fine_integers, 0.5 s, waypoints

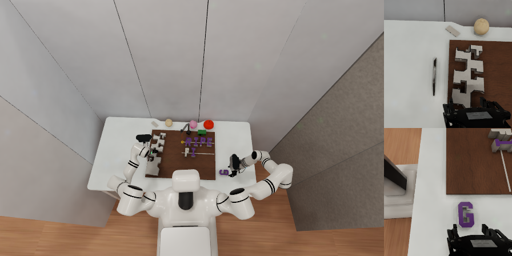R 273 -290 73, 0 32 -95, 100 -2 0, 57. L 386 267 107, 35 2 -94, 7 -100 0, 61. Camera -140 -18 1452, 48 0 -88, 3 -100 1
27324,-28989,7265,-20656,-20305,-3309,5732,38581,26714,10697,-30790,-1070,-5588,6143

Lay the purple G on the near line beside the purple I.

27719,-28044,2373,-20621,-20375,-3274,5828,38561,26699,10694,-30789,-1052,-5580,6200
